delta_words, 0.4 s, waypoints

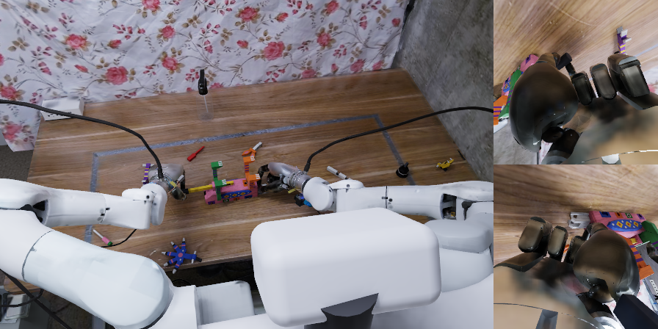R 33 1025 724, -71 70 -3, -5 -9 -99, 0, tips 7 -168 230, 6 -172 232, 9 -149 145, 31 -152 139, 49 -153 126. L -191 994 680, 18 98 9, -33 -3 95, 14, tips -29 160 222, -30 185 221, -17 158 128, 3 162 122, 21 171 111. Camera 1060, 0 78 62, 100 0 0

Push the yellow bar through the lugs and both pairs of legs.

R left 3 up 1 near 2 ccw 1t500500500i500500500 L right 11 away 3 tipaway 0 close 14t500500500i500500500r500500500
